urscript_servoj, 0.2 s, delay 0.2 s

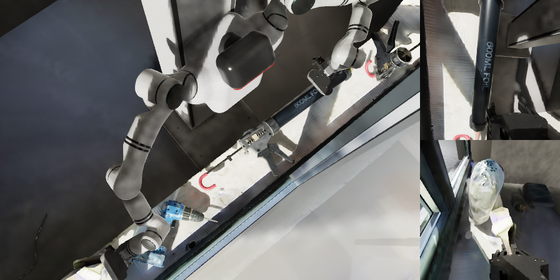R joints 28 65 -149 -53 -125 -63 287, 208 -685 75, -17 -63 -76, -99 9 14, 18. L joints -25 -67 125 117 109 101 210, 142 342 115, -24 20 -95, -97 -8 23, 63. Camera 373 -369 1495, -19 15 -97, 62 78 0
servoj([0.4808, 1.1316, -2.5970, -0.9172, -2.1821, -1.1003, 5.0110]) # right
rq_move(182) # right
servoj([-0.4310, -1.1751, 2.1830, 2.0453, 1.9051, 1.7674, 3.6691]) # left
rq_move(6) # left

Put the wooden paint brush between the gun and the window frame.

servoj([0.4570, 1.0342, -2.5809, -1.0880, -2.1562, -1.1213, 4.9951]) # right
rq_move(255) # right
rq_move(0) # left
